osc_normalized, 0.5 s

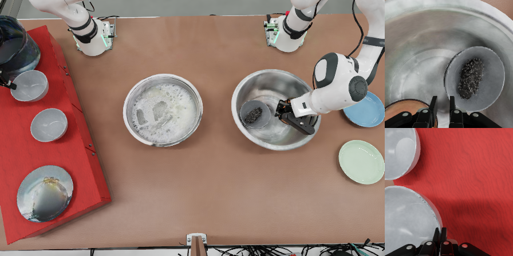R 390 -702 259, 1 35 -94, 3 -94 -35, 5. L 489 371 143, -16 -28 -95, -46 -83 32, 20. Camera 850 1 1046, -33 0 -95, 2 100 -1

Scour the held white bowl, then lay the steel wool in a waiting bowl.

[0.000, 0.000, -0.224, 0.004, 0.000, 0.001, 1.00, 0.000, 0.000, 0.000, 0.000, 0.000, 0.000, 0.55]
